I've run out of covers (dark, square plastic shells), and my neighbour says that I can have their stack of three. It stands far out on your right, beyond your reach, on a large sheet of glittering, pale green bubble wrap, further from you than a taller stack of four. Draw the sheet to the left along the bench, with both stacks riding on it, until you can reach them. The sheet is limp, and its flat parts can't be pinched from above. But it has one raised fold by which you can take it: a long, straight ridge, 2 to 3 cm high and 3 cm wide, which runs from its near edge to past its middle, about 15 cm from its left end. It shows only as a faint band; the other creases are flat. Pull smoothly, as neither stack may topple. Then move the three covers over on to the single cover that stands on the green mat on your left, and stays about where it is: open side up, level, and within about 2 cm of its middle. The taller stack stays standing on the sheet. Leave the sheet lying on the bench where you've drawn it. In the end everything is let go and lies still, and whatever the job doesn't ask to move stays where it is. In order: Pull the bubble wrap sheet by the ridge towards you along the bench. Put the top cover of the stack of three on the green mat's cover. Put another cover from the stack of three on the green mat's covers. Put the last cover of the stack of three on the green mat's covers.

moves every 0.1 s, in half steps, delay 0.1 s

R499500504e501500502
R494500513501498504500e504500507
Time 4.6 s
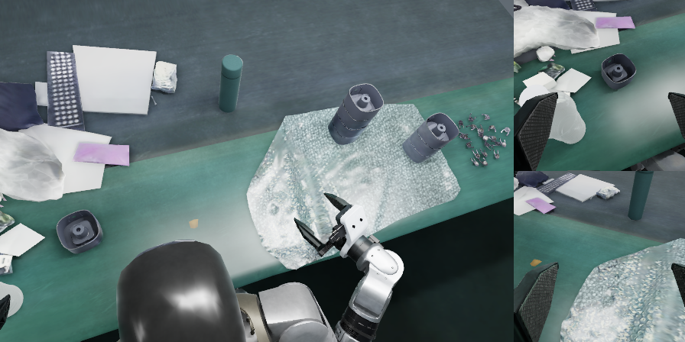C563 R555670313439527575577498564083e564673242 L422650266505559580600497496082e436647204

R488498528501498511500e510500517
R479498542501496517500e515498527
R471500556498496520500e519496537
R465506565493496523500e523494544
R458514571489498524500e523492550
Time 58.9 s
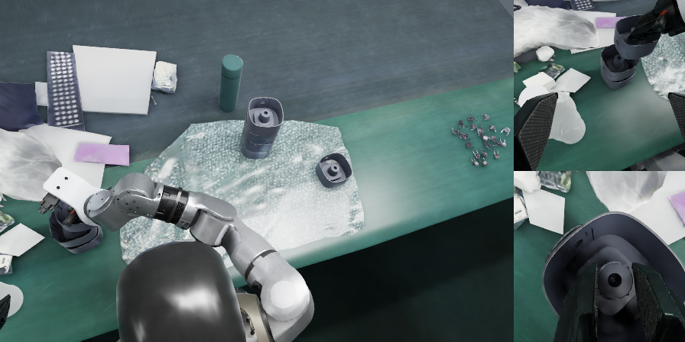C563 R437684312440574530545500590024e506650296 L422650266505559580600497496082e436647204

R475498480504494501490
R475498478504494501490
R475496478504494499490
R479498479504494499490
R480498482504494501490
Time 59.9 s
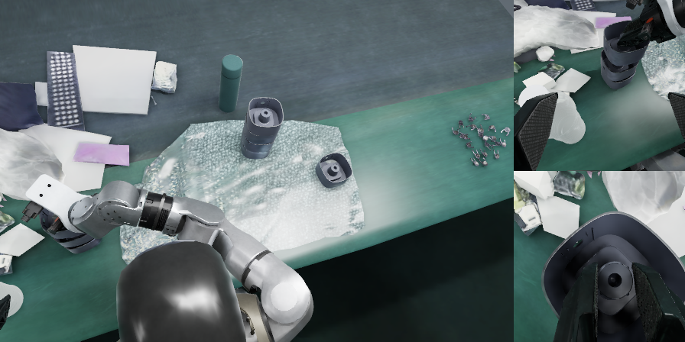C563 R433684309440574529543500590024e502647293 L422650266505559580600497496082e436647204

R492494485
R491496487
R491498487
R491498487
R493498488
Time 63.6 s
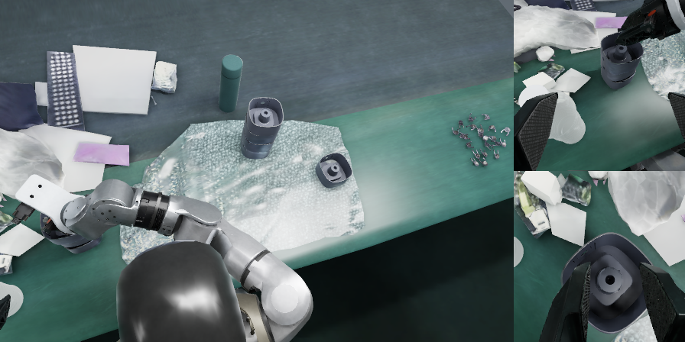C563 R432680308439574530542498591034e503646293 L422650266505559580600497496082e436647204

R564508537498516499500
R567506534500514500500
R565504534500514500500
R565502534500514500500
R565504534498516499500
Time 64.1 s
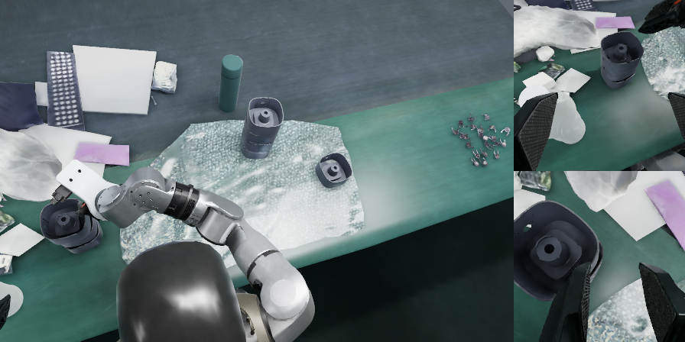C563 R448682318445575537554498584034e512654298 L422650266505559580600497496082e436647204

R569504535498516499500
R550502523498512499500
R550504523500512500500
R559508527498516499500
R572510533498518501500
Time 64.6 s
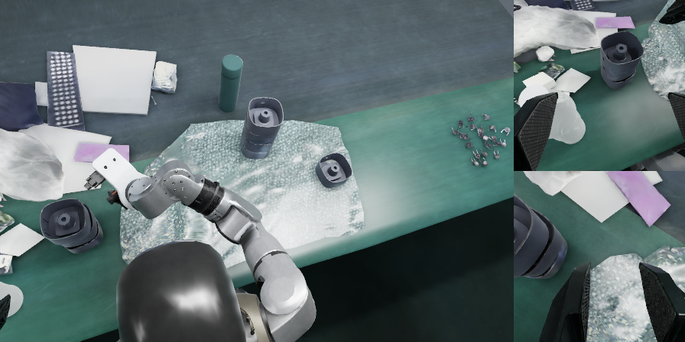C563 R462684325451576543564497577034e520659300 L422650266505559580600497496082e436647204

R552504523498512501500
R550504521499512502500
R558508523500514500500
R574512532498518499500
R552506521499514502500
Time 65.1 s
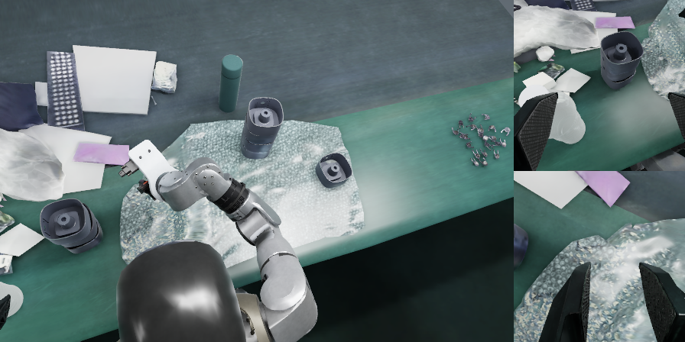C563 R476686332458577548573498568034e530663300 L422650266505559580600497496082e436647204

R553506519499514502500
R558510521499516502500
R575512528498520499500
R555508520498514501500
R555508518499514502500
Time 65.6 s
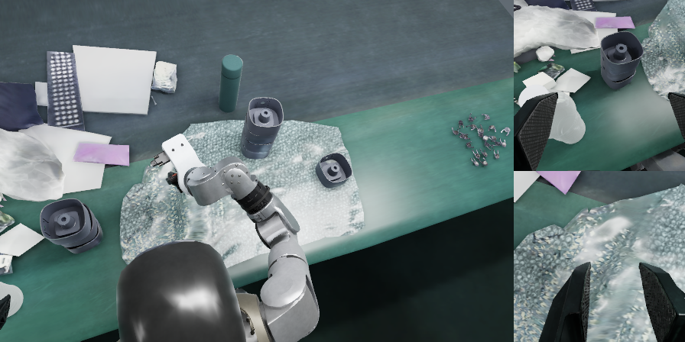C563 R490688337465577553581497558034e540665298 L422650266505559580600497496082e436647204

R563512518499518502500
R577516522499522502500
R557510519499516502500
R559508519501518502500
R566512517502520501500
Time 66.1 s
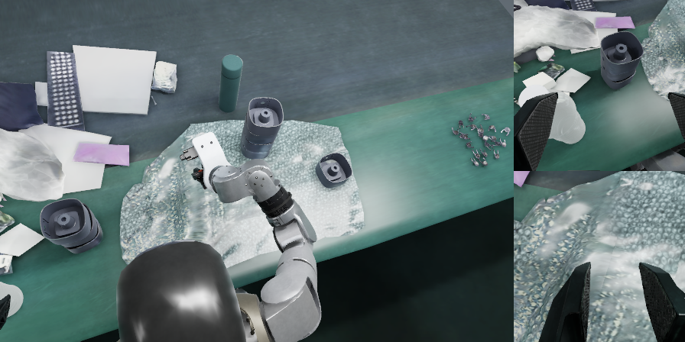C563 R503691340470577556588499548034e548666295 L422650266505559580600497496082e436647204

R582516520502524501500
R560508517502518501500
R563506518504518501500
R570510516501520502500
R586514519502526501500
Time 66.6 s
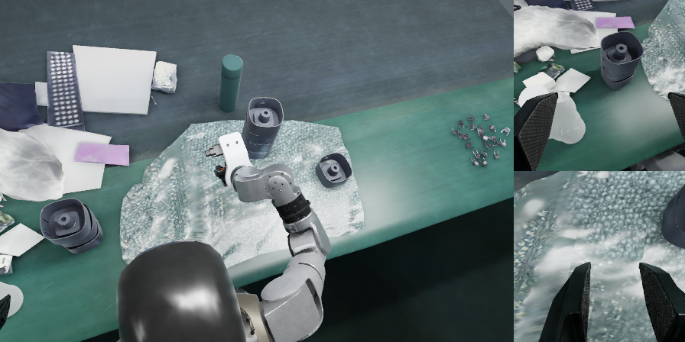C563 R518694343479577560594498535034e555667291 L422650266505559580600497496082e436647204

R564508516504520501500
R564506515504520501500
R575508515504522501500
R589510517504526501500
R569508514504520499500
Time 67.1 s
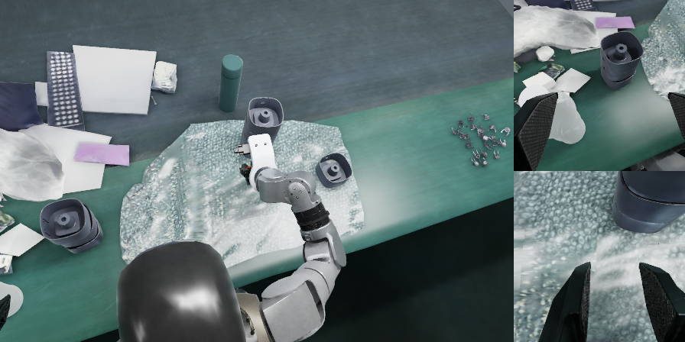C563 R533697346487576564598499520034e562667286 L422650266505559580600497496082e436647204

R571508514502522499500
R578510512502524499500
R594512515502528499500
R574508511504522499500
R574506511504522499500
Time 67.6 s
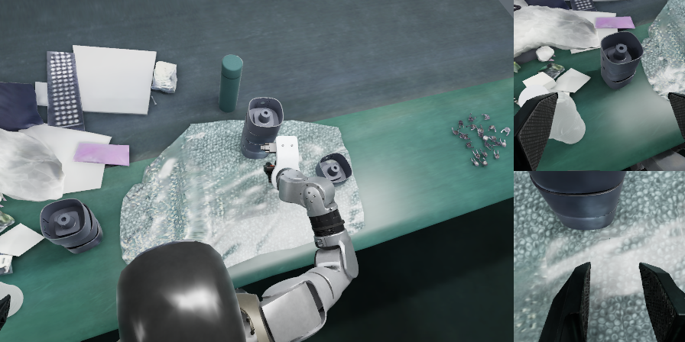C563 R547699348497575566600499505034e566666282 L422650266505559580600497496082e436647204

R580508511504524499500
R597510511505528497500
R576506510503522497500
R579506508503522497500
R583506508503524497500
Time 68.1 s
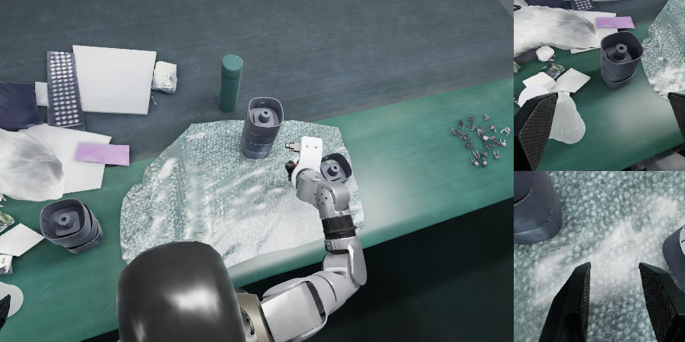C563 R561701350507574567600499490034e569665279 L422650266505559580600497496082e436647204

R595508509505528497500
R579506506503522497500
R572506504503520497500
R564504502501518496500
R560502501503518497500
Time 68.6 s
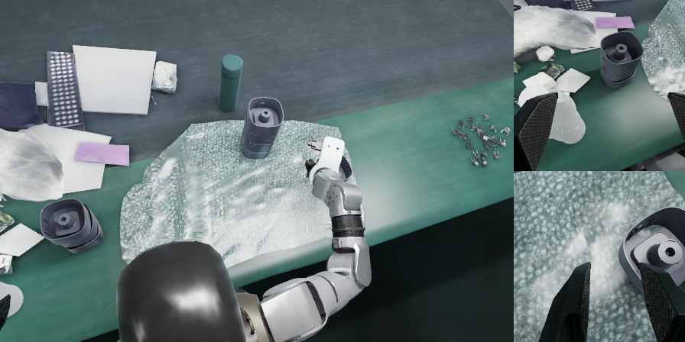C563 R575702352517572567597500475034e570663279 L422650266505559580600497496082e436647204

R554502501502514494500
R543498502504512495500
R540500499501510496500
R532500499501508496500
R530498498501506496500
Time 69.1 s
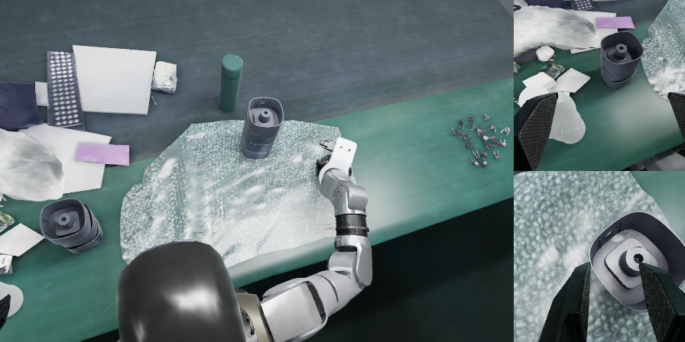C563 R581703352522572566595500468034e571663279 L422650266505559580600497496082e436647204

R529496500501506496500
R527496500501506496500
R529498500501506496500
R525498499501506496500
R521496500501504496500
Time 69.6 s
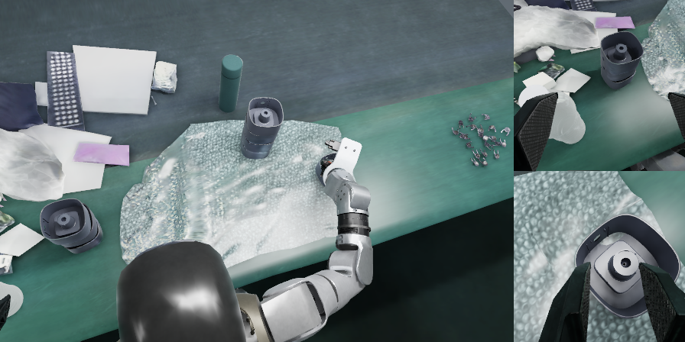C563 R585704352524571566594500465034e571662279 L422650266505559580600497496082e436647204

R515496498
R513496498
R513496498
R513496498
R511498497
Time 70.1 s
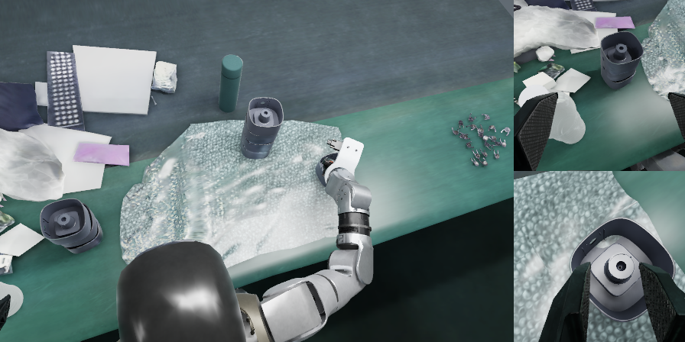C563 R585703353525571566594500465034e571662280 L422650266505559580600497496082e436647204

R507500498
R504500499
hold
hold
hold
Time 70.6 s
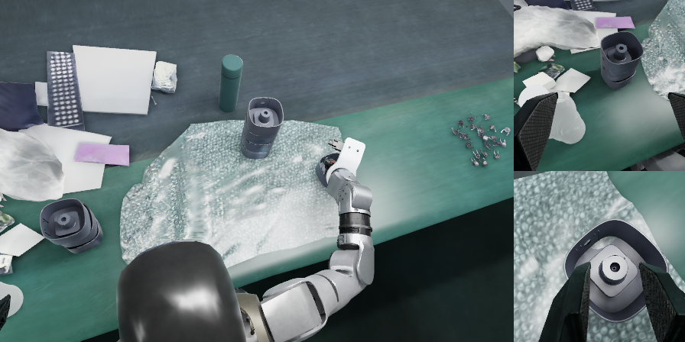C563 R586703352526571566593499464034e571662280 L422650266505559580600497496082e436647204

hold
R505512506
R509524513
R510534515
R509540513
R504540507
R501538504
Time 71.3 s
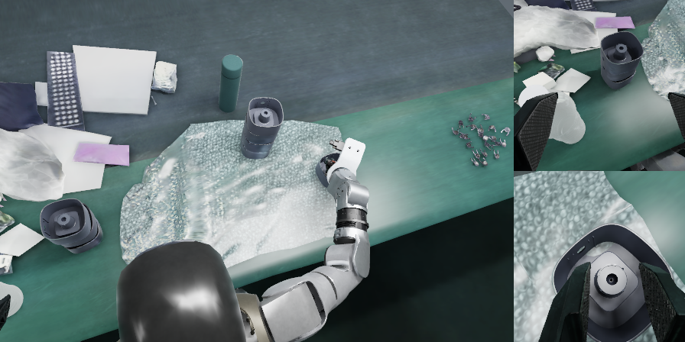C563 R589709355526570566593499464034e569662283 L422650266505559580600497496082e436647204

R499528504
R497524503
R495514503498498499466
R493510502498498499466
R494506500498498499478
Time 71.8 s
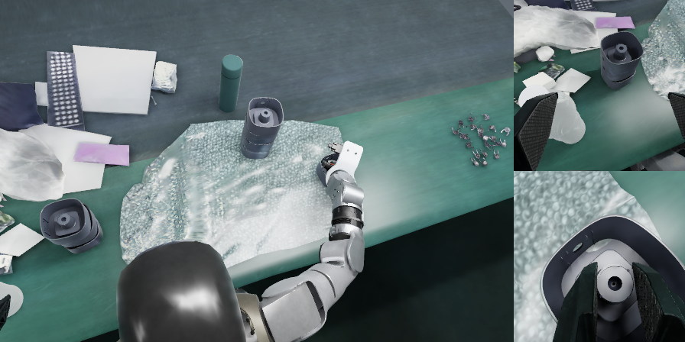C563 R589712356526571566593499464024e567663284 L422650266505559580600497496082e436647204

R494504500498498499478
R494504500498498499478
R494494500
R494484500
R494466500
R498450501
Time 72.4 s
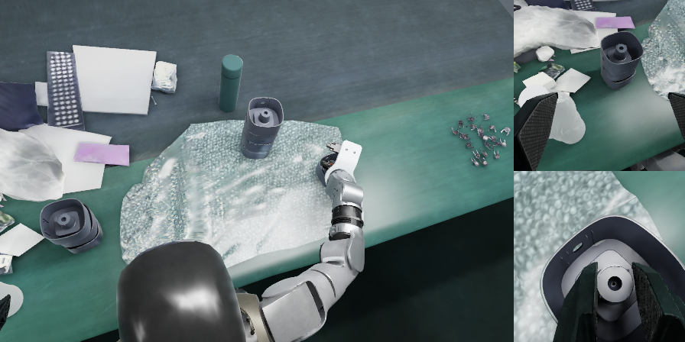C563 R589711355527571565594497465024e568662284 L422650266505559580600497496082e436647204

R497460503
R495478503
R498494501
R499494502
R501494502
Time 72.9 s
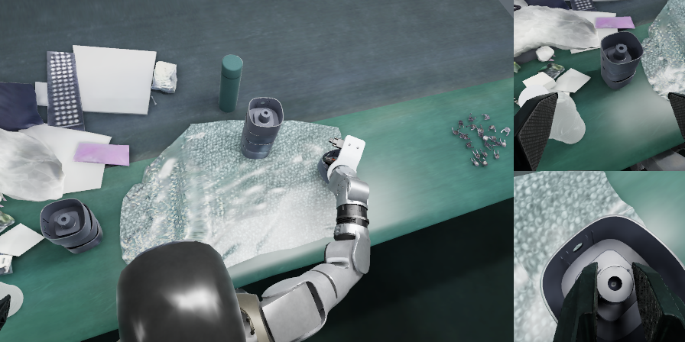C563 R589706356526571565594497465024e569661284 L422650266505559580600497496082e436647204

R501494502
R499496502
R499496502
hold
hold
hold
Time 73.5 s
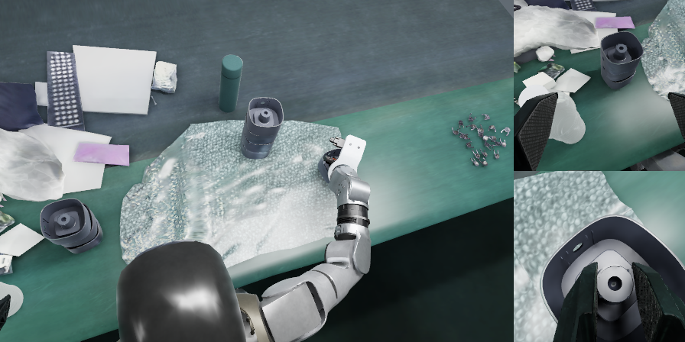C563 R589706356526571565594498465024e570661283 L422650266505559580600497496082e436647204

R477494493502494501490
R456490485502486499490
R431486480504478499490
R416484480504474501490
R422482482503476503490
R422480482503476503490
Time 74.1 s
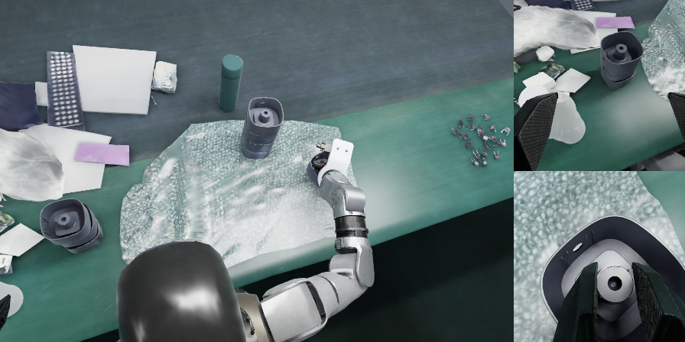C563 R577703352517570570598497478024e571663277 L422650266505559580600497496082e436647204

R421484479501476502490
R415484475502474501490
R440490483502482501490
R440490483501484502490
R435490481501482502490
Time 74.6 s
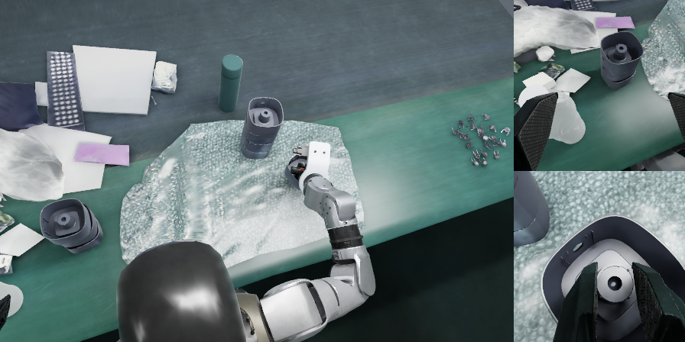C563 R562699349506568573600498494024e572665274 L422650266505559580600497496082e436647204

R417488476499476502490
R441492481500482500490
R439494480498482501490
R432490482499482502490
R414488479499476502490
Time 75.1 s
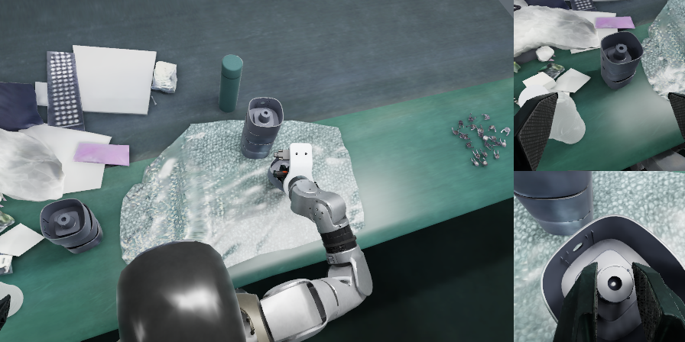C563 R548695346495567574600498508024e570666275 L422650266505559580600497496082e436647204

R439494482499482502490
R439494482498482501490
R432492484498482501490
R414488481498476501490
R438496484498484501490
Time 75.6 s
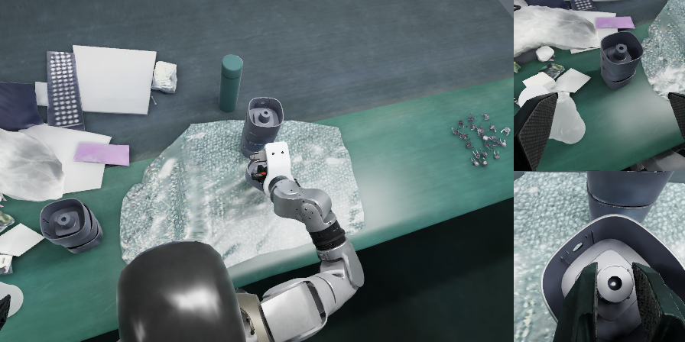C563 R533691343484566574597498523024e567667279 L422650266505559580600497496082e436647204

R438496484496484501490
R429492486498482501490
R413486485498476501490
R438496484496484501490
R439496487496484501490
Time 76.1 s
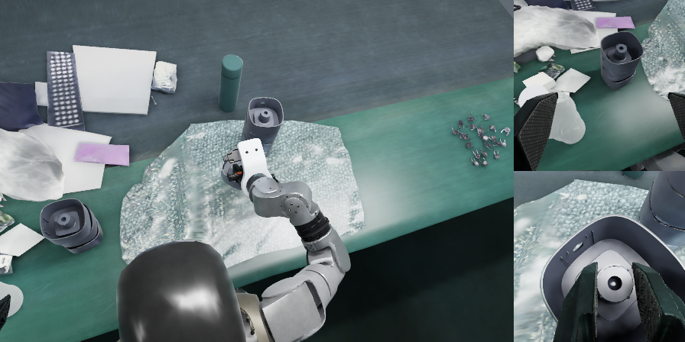C563 R519686342474565572593498536024e561667286 L422650266505559580600497496082e436647204

R432494489496484501490
R414486489496478501490
R438496490494484500490
R439498488494484498490
R433494487496484499490
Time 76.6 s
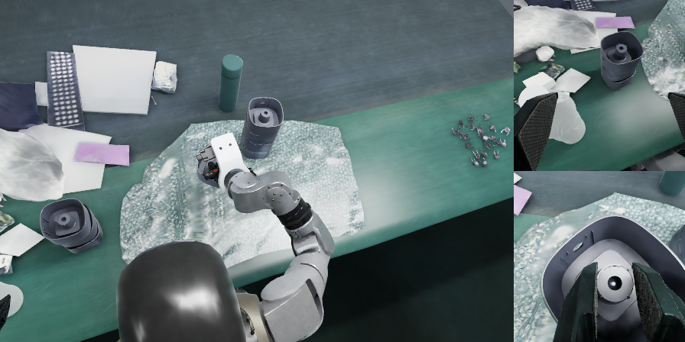C563 R506683341468566568589497545024e554666293 L422650266505559580600497496082e436647204

R413486485496480501490
R439494487496486499490
R438498484494484498490
R431494480496484499490
R411488476496478501490
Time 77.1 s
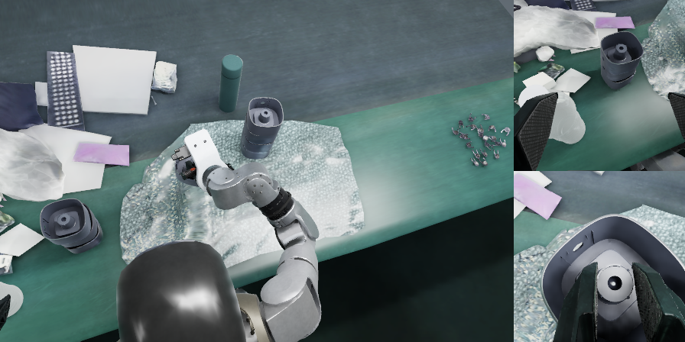C563 R491679339459566563583498556024e545664298 L422650266505559580600497496082e436647204

R437496480496484499490
R440498478496486499490
R431494474496484499490
R414488467498480499490
R440494476498486499490
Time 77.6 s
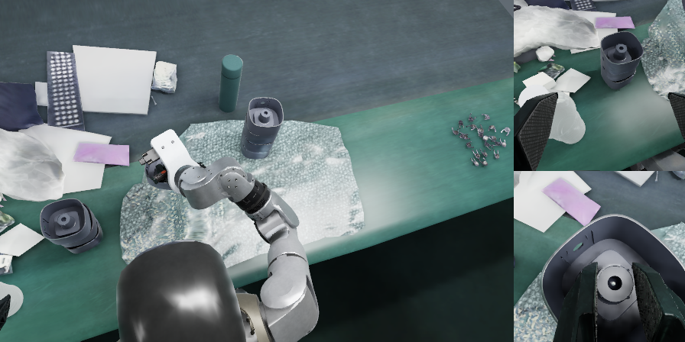C563 R476677334452567557575499566024e535661301 L422650266505559580600497496082e436647204

R441498474499488498490
R434494470499486498490e441494495
R417490463499482498490e428490491
R443496473501486498490
R448494479501490498490
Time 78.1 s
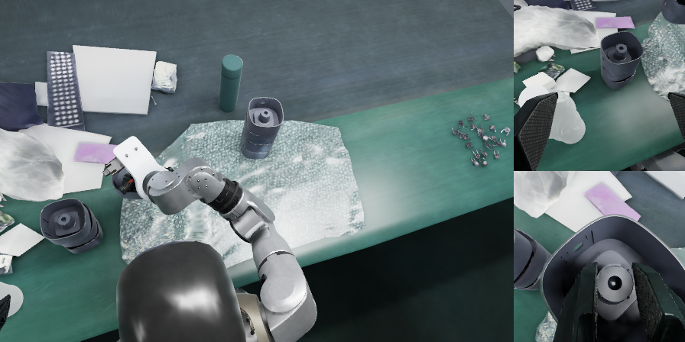C563 R463676328447568550568499573024e523659301 L422650266505559580600497496082e436647204

R437492467501486498490
R419492456499482498490
R442498464499486498490
R444500465501488498490
R437498459501486498490
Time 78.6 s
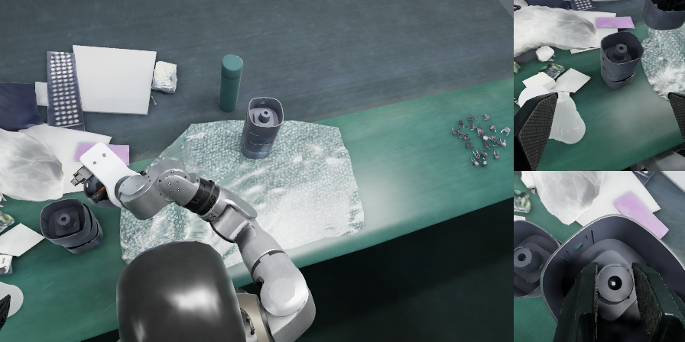C563 R453675323444569546563498578024e515655299 L422650266505559580600497496082e436647204

R423496449501484498490
R445498461501488498490
R453502468501490498490
R456500471501490498490
R456498466501490498490
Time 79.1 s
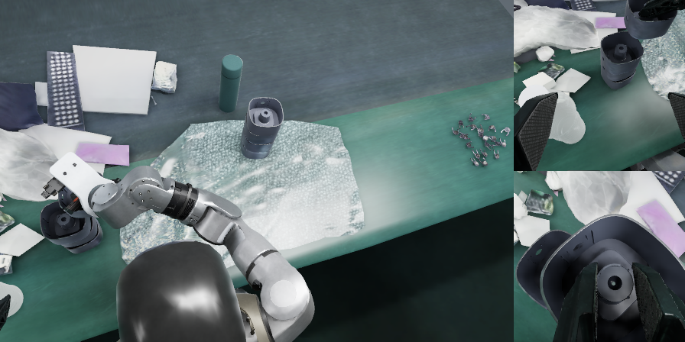C563 R441674316441570541556498583024e508650297 L422650266505559580600497496082e436647204

R459500467501490498490
R470500475502492499490
R475500480502494499490
R477500479502494501490
R477498479502494501490
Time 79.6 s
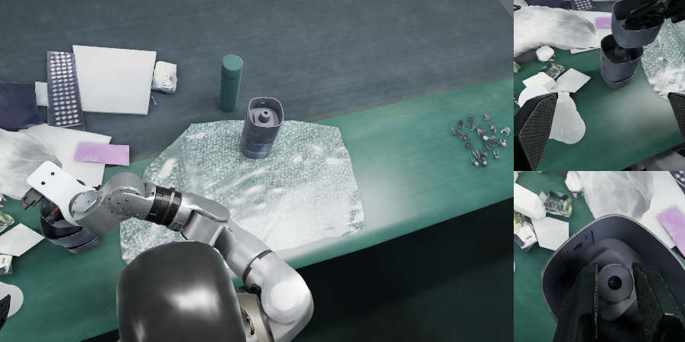C563 R435674312440570537552499586024e503647294 L422650266505559580600497496082e436647204

R480498482502494501490
R480498482502494499490
R482498482
R483498480
R486500483
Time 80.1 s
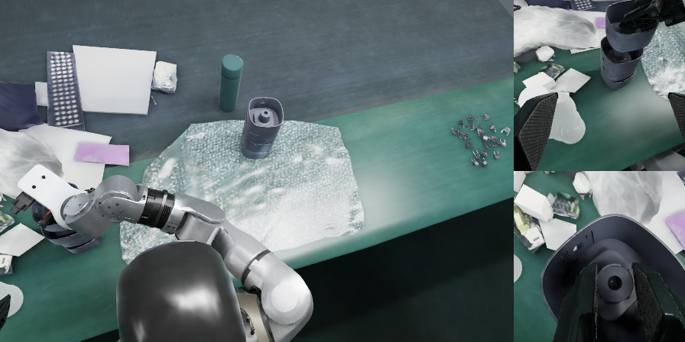C563 R432674310439571536551499586024e502645293 L422650266505559580600497496082e436647204

R489500486
R493498490
R493498490
R493496490
R493496490
